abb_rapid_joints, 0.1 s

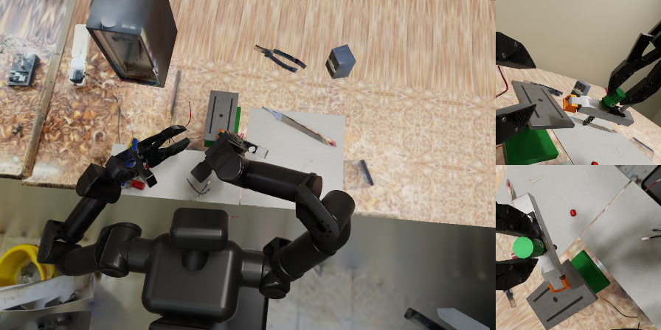R joints 22 -153 -61 -128 -38 33 65, 397 -62 234, 42 -11 -90, 61 77 19, 29. L joints 16 52 17 -144 0 2 -35, 415 125 205, 65 -74 -16, -44 -20 -87, 48. Camera -20 -146 1445, 28 3 -96, 13 -99 0
T_ROB_R: MoveAbsJ [21.8,-153.0,-60.7,-128.1,-37.6,33.1,64.8], vmax, fine, tool0;
T_ROB_R: g_MoveTo 29.4;
T_ROB_L: MoveAbsJ [15.8,51.9,16.9,-144.2,-0.1,2.5,-34.6], vmax, fine, tool0;
T_ROB_L: g_MoveTo 48.4;

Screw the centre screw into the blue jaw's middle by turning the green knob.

T_ROB_R: MoveAbsJ [22.3,-155.1,-60.5,-126.2,-34.1,30.2,67.5], vmax, fine, tool0;
T_ROB_R: g_MoveTo 0.0;
T_ROB_L: MoveAbsJ [16.3,50.9,19.8,-143.3,4.3,4.0,-36.9], vmax, fine, tool0;
T_ROB_L: g_MoveTo 49.5;
